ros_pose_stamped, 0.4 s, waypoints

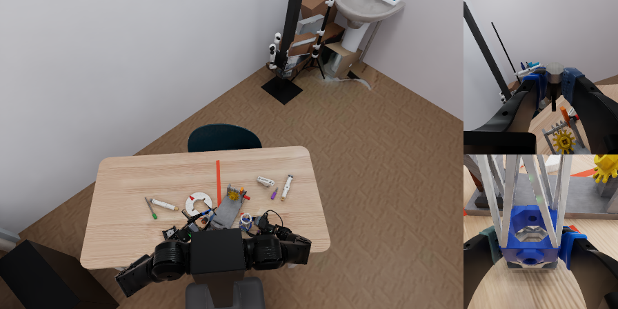R 203 -126 49, 45 83 -35, 88 -48 -2, 48. L 193 31 278, 52 -78 34, -68 -63 -39, 16. Camera -162 -38 1334, 50 -3 -86, -8 -100 -1
right_pose: {position: {x: 0.2026, y: -0.1259, z: 0.0491}, orientation: {x: -0.708, y: -0.415, z: -0.488, w: 0.297}}
right_gripper: {position: 0.0479}
left_pose: {position: {x: 0.1929, y: 0.0308, z: 0.2777}, orientation: {x: 0.437, y: -0.370, z: 0.788, w: 0.224}}
left_gripper: {position: 0.0159}

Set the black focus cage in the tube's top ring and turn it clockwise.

right_pose: {position: {x: 0.2146, y: -0.0975, z: 0.0989}, orientation: {x: -0.661, y: -0.505, z: -0.490, w: 0.261}}
right_gripper: {position: 0.0030}
left_pose: {position: {x: 0.1641, y: 0.0476, z: 0.2839}, orientation: {x: 0.484, y: -0.357, z: 0.749, w: 0.277}}
left_gripper: {position: 0.0000}
